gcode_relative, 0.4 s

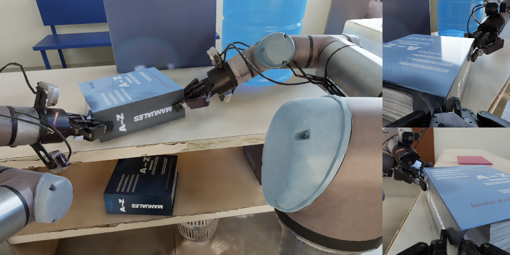R 570 -43 413, -3 89 -46, 100 3 -1, 16. L 495 144 411, 59 -66 -46, -74 -67 0, 17. Camera -89 -10 774, 83 -9 -55, -12 -99 -3

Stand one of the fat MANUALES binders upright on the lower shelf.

T1 G91 G1 X-51.8 Y-0.5 Z30.0 A0.2 B0.3 C-2.4 S0.0
T2 G91 G1 X-43.6 Y2.9 Z31.4 A0.5 B0.3 C-2.3 S0.0
